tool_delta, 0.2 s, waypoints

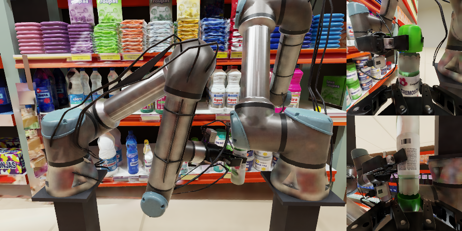R 247 252 699, -38 -4 -92, 92 1 -39, 54. L 251 354 707, 92 27 29, 29 1 -96, 48. Camera 866, 0 25 97, 100 2 0

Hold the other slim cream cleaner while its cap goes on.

R514500499500498501460 L500500500500501500461
